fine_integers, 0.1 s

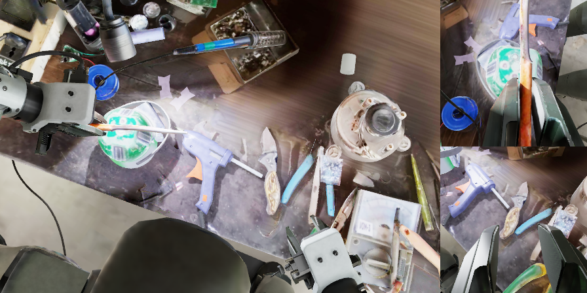R 176 -104 130, 57 59 -57, 72 -69 0, 31. L 194 209 143, 12 -67 -73, -96 -26 7, 9. Camera 111 -7 1017, 14 6 -99, 39 -92 0
17569,-10436,12995,-23042,-9852,-11972,3117,19447,20934,14253,20350,-15172,7303,949

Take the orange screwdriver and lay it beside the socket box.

17034,-10410,12296,-23441,-9343,-11946,3152,19307,22728,14424,20715,-14839,7588,0
